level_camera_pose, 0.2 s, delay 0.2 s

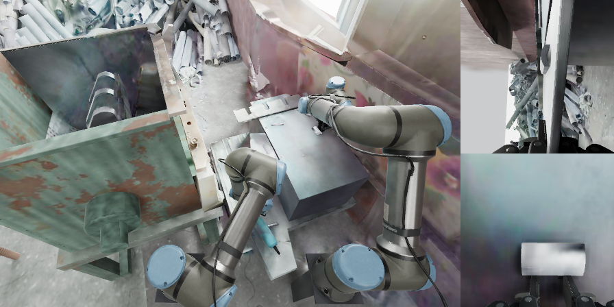R 496 891 872, 7 100 4, -35 -2 94, 26. L 105 931 734, -7 -4 100, 3 100 4, 7. Camera 920, -3 79 62, 100 3 0
R624723468507600504465498594026 L526733433493496600503600504007

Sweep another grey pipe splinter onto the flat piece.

R617723465507600505465498594027 L526733433493496600503600504000
